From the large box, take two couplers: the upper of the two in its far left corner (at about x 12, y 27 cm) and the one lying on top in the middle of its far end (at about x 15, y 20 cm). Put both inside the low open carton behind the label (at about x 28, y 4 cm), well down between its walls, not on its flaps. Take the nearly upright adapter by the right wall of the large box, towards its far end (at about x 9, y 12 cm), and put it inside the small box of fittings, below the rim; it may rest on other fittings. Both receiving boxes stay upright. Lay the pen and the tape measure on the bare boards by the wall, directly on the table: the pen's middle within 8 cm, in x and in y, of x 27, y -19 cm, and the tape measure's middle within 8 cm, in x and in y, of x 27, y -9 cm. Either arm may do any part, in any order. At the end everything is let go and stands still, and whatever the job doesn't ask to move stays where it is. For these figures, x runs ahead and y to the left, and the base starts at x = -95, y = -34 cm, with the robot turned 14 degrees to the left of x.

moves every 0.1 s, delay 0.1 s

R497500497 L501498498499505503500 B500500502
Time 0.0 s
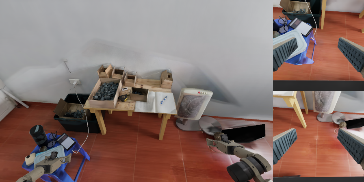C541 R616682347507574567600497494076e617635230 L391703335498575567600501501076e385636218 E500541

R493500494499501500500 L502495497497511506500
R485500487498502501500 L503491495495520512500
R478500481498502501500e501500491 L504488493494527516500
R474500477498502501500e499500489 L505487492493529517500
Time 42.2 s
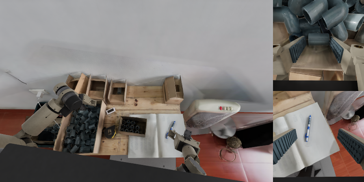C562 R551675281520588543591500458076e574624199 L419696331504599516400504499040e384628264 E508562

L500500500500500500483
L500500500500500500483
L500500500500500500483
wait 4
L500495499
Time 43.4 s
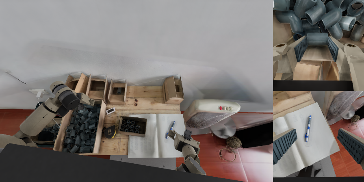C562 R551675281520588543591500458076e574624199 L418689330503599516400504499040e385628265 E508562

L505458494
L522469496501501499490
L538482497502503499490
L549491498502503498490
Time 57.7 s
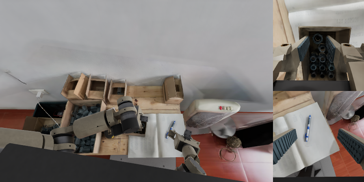C562 R551675281520588543591500458076e574624199 L500685297520598498487501401034e428620267 E508562

L480472498500496499508
L467483495500491499508
L454494491500487499519
L445500489500484499514
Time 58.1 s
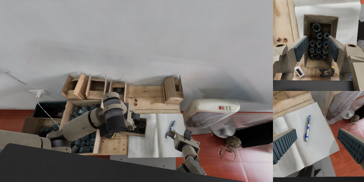C562 R551675281520588543591500458076e574624199 L486676296522598501499502400046e420625262 E508562

L442503487499484499522
L441503487499484499514
L452511489499486500517e473511461
L462520491499489500509e478507460
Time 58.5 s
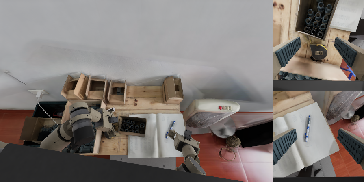C562 R551675281519588543591500458076e574624199 L462679292522597506523501403069e404632250 E508562

L476530493499495500506
L486538496
L491530498
L494519499e496500489
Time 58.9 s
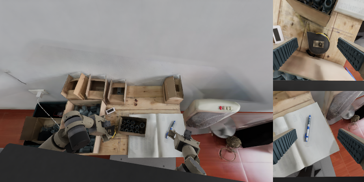C562 R551675281519588543591500458076e574624199 L455692290522597506528500404074e397634240 E508562

L497509500e501500491
L499502499
hold
hold
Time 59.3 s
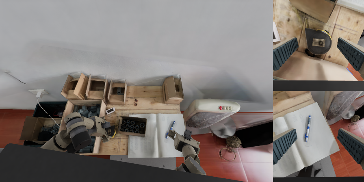C562 R551675281520588543591500458076e574624199 L454694290521598506528500404074e396634238 E508562

L500504499
L501508499
L500509499
L499506499
L500506499500499499500
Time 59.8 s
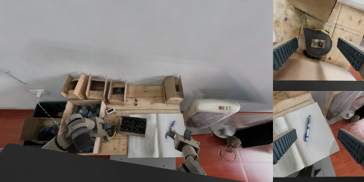C562 R551675281520588543591500458076e574624199 L454697289521597506528500404074e396634237 E508562

L500508499
L499509499
L500509499e502500496
L500509499e502500496
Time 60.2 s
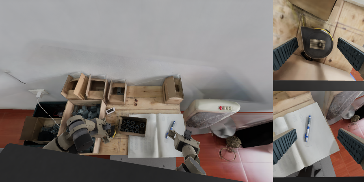C562 R551675281520588543591500458076e574624199 L454701289522597507529500404074e395634236 E508562

L500507500
L500507500
L500508500
L499505500
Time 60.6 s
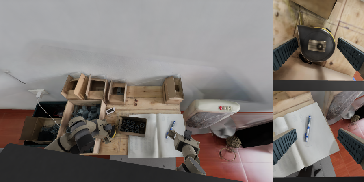C562 R551675281520588543591500458076e574624199 L454704289522597507529500404074e395634235 E508562

L499502500500500501470
L500501500500500500470
L500500500500500500478
L500500500500500500478
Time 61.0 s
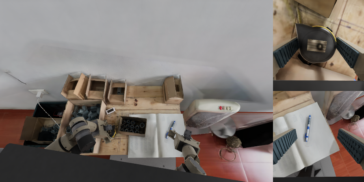C562 R551675281520588543591500458076e574624199 L454705289522597507529500404068e395634235 E508562

L500500500500500500478
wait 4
L500489500
L500478500
L501465501
L501455501
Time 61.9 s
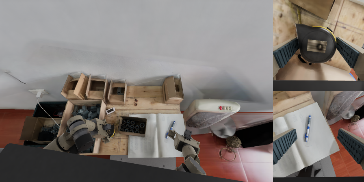C562 R551675281520588543591500458076e574624199 L454696289521598506529500404068e398633237 E508562

L506455505
L510459509
L522474523501495499490e533494519
L534489535502491498490e535492523
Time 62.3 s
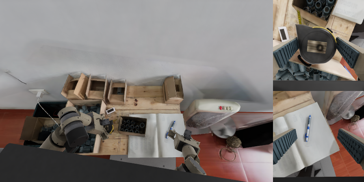C562 R551675281519588543591500458076e574624199 L459680294521597507532500405068e407632244 E508562

L540495540501490498490
L542498544501490498490
L542498544501490498490
L543498544500490499490e518480546
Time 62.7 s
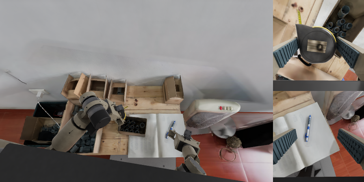C562 R551675281519588543591500458076e574624199 L477679312523597512546500411068e421626256 E508562

L540503542501490499490e511479547
L535508544502490499490
L524518533500495499490
L515527526
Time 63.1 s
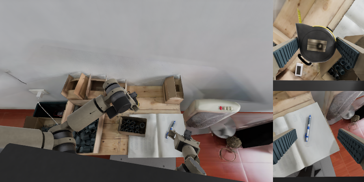C562 R551675281520588543591500458076e574624199 L492684329523596515557500418068e427617272 E508562

L507522517e494488526
L503516509e490492522
L499508506
L499501502
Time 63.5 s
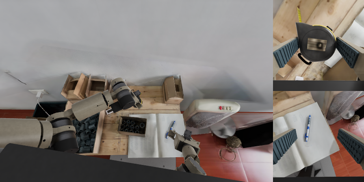C562 R551675281520588543591500458076e574624199 L495691334523596515557500418068e427613280 E508562

hold
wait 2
L500504501
L500508501
L500509501
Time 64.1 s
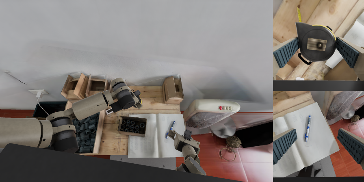C562 R551675281520588543591500458076e574624199 L494693334523596515557500418068e427613281 E508562

L501505500e494497509
L501505500e493497510
L499508503
L499509502
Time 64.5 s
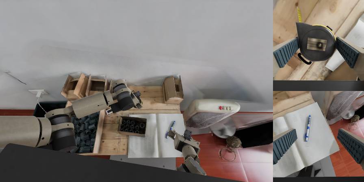C562 R551675281520588543591500458076e574624199 L495696334523596515557500418068e426612283 E508562

L500508501
L500505500
L500505501
L500508501
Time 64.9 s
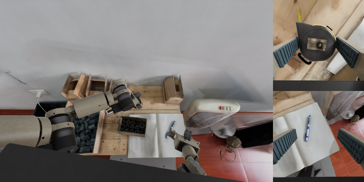C562 R551675281520588543591500458076e574624199 L495699335523596515557500418068e427611283 E508562

L501509501
L500505500
L500503500e498498504
L500505500e499497505
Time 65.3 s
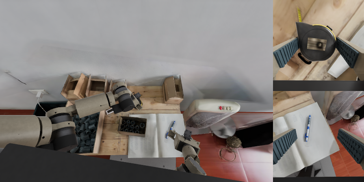C562 R551675281520588543591500458076e574624199 L495702335523596515557499418068e427610284 E508562

L499505501
L500505500
L500502500500499500514
L500500500500499500508
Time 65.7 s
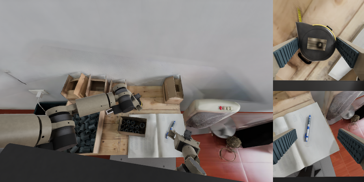C562 R551675281520588543591500458076e574624199 L495704335523596516557500418068e427609284 E508562

L500500500500500500507
hold
hold
hold
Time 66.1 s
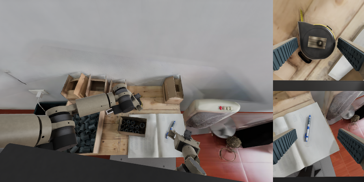C562 R551675281520588543591500458076e573624199 L495704335523596516557500418075e426610284 E508562

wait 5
R498502500499502500494 L498492499
R495505501499502500494 L496483497
R488509502499503501481 L494477495
R484512502499505501485e498501519 L492474493
R483513503498505501476e498501523 L485471485
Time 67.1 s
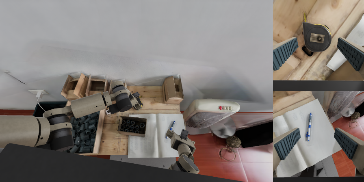C562 R546679281521589540588500453058e571623202 L492694333523596516557500418075e421614282 E508562

R484513505499504500484 L478469477
R485513503499504501479 L472469471
R488512503498504501487 L468469468e479522474
R493510503499503500489e502500519 L462476469497505505500e488514480
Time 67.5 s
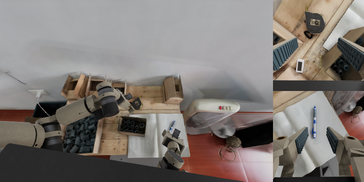C562 R541685282523591536585500447032e569623209 L480679321522596516557500418075e411621277 E508562

R495509504501502499495e508503518 L457482468494510509500
R500516508504500497500 L461486475495509508500
R503524509505500497500 L465489479496508508500
R504521506504500497500 L475492485497506506500e501504491
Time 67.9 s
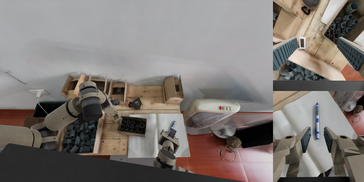C562 R540693285526588539584500446027e570623214 L462673309510599505545500411075e407624274 E508562

R503514504503500498500 L486495492499503503500e506504488
R502506502e507502508 L495499495
Re507502508
R500499502
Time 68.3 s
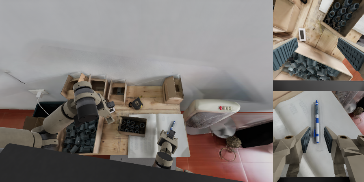C562 R541696286527587542584500446027e571624216 L458672307508600504542501409075e408625272 E508562

hold
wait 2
R501504502
R502507504
R502506503
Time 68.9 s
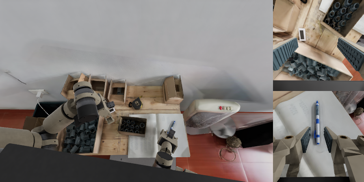C562 R541698287527587542584500446027e572624217 L458672307508600504542501409075e408625272 E508562

R503507503
R503508504501499500500e509502510
R502506503e509502511
R502503503
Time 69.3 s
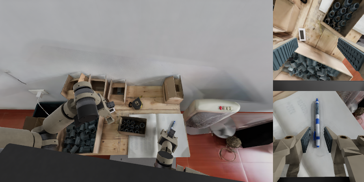C562 R542701288527587543584500446027e574624219 L458672307508600504542501409075e408625272 E508562

R502503502
R502503501
R501503501
R501503502e503500509
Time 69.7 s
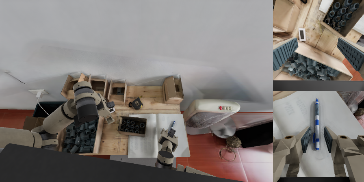C562 R542702289527586543584500446027e575624221 L458672307508600504542501409075e408625272 E508562

R501503502e504500510
R501501502500500500472
R500500501500500500472
R500500501500500500484
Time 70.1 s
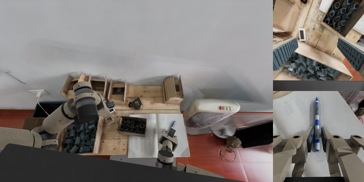C562 R543703289527587542584500446007e576624223 L458672307508600504542501409075e408625272 E508562

R500500500500500500493
R500500500500500500493
R500500500500500500493
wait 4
R500489500
R500478501
R497479504500498500493
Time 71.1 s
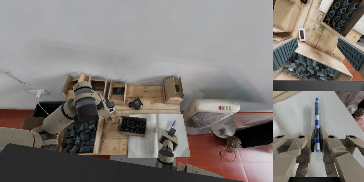C562 R543698289527587542584500446007e577624223 L458672307508600504542501409075e408625272 E508562

R495482507500495500493
R489488516501483500493
R485493524502471499493e529504517
R483496529503466499493e535502522
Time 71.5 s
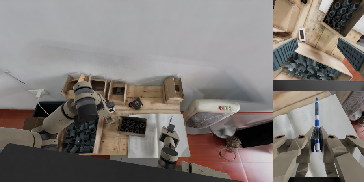C562 R538693295515586549595500470007e583625227 L458672307508600504542501409075e408625272 E508562

R481498533503464499493
R485499530503469499493
R490500526502474500493
R492502527501480500493
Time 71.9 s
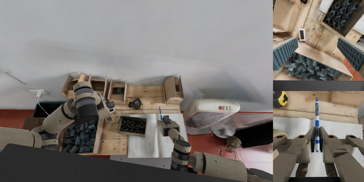C562 R530693308489584553598500519007e594624237 L458672307508600504542501409075e408625272 E508562

R493503530501486499493
R492506540501486499493
R492509548500485500493
R496506537500489500493
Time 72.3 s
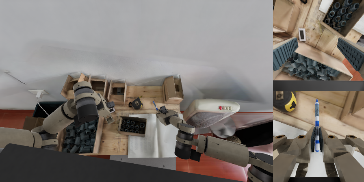C562 R526696324477584549591500542007e597619247 L458672307508600504542501409075e407625271 E508562

R499502523501494500493
R499502510501497500493e495498503
R500500503
hold
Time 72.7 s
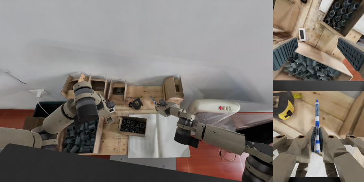C562 R526697330475584549588500547007e596616252 L458672307508600504542501409075e408625271 E508562

hold
hold
R499503502
R498506504
R497507504
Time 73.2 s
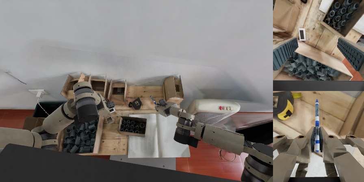C562 R526698331475584549588500547007e594615252 L458672307508600504542501409075e408625271 E508562

R498504503
R498504503
R498507504
R498506504
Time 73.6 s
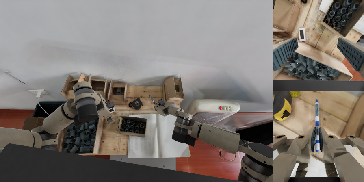C562 R525701332474584549588500547007e591615252 L458672307508600504542501409075e408625271 E508562

R498504503
R499504503
R499504502
R499503502
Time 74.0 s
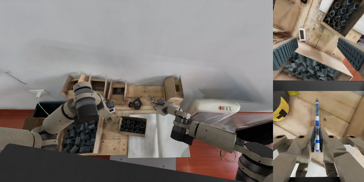C562 R524703334475584549588500547007e589614253 L458672307508600504542501409075e408625271 E508562

R499501501499500500521
R500500500499500500521
R500500501500500500516
hold
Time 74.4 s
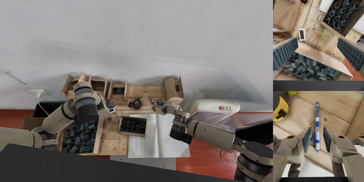C562 R524703334475584548588500547026e588614253 L458672307508600504542501409075e408625271 E508562

hold
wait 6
R502491495
R505483491
R509478486500501500500
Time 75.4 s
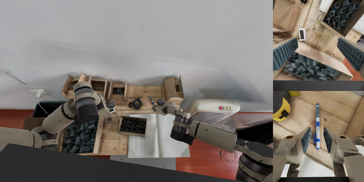C562 R525699332475584548588500547026e592615252 L458672307508600504542501409075e407625271 E508562

R511476481499502499500
R516472470496504498500
R521468461494507498500
R521469461494507498500
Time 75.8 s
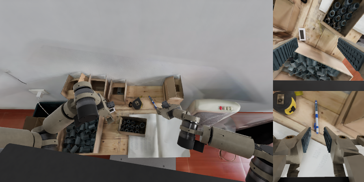C562 R532687319481587545591499541026e602617250 L458672307508600504542501409075e407625272 E508562

R519472465494506498500
R513480476496505499500
R507488486498503500500e500504493
R503495493
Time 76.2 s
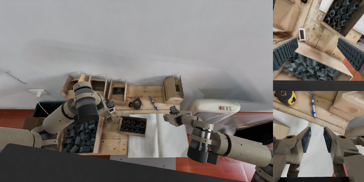C562 R538678308486590540594500534026e606619247 L458672307508600504542501409075e407625272 E508562

hold
hold
hold
hold
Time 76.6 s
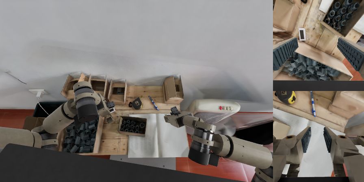C562 R538678307486591540594500534026e605620246 L458672307508600504542501409075e407625272 E508562

hold
hold
hold
hold
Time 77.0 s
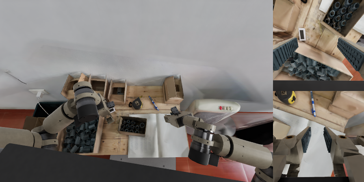C562 R538678307486591540594500534026e605620246 L458672307508600504542501409075e407625272 E508562

hold
hold
hold
hold
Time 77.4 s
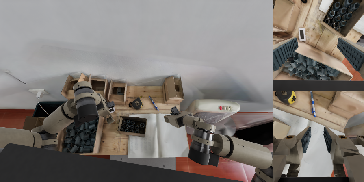C562 R538678307486591540594500534026e605620246 L458672307508600504542501409075e407625272 E508562

hold
hold
hold
hold
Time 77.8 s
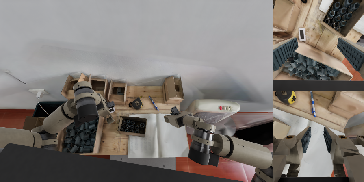C562 R538678307486591540594500534026e605620246 L458672307508600504542501409075e407625272 E508562

done
